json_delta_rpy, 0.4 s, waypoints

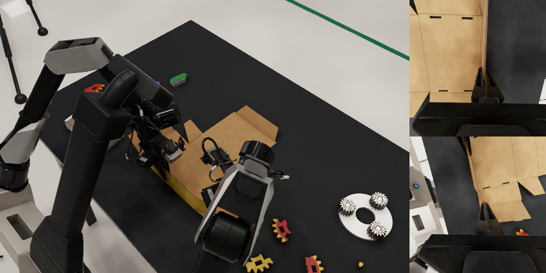R 282 -144 114, 0 55 -84, 96 -22 -14, 0. L 264 24 41, -3 -48 -87, -100 1 3, 3. Camera -106 -516 964, 45 47 -76, 72 -69 0

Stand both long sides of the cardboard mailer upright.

{"right": {"position": {"x": 0.1, "y": 0.1, "z": 0.1}}, "left": {"position": {"x": 2.9, "y": -0.8, "z": 3.2}, "rotation": {"roll": -0.5, "pitch": -1.0, "yaw": 0.2}, "grip": 0.00}}
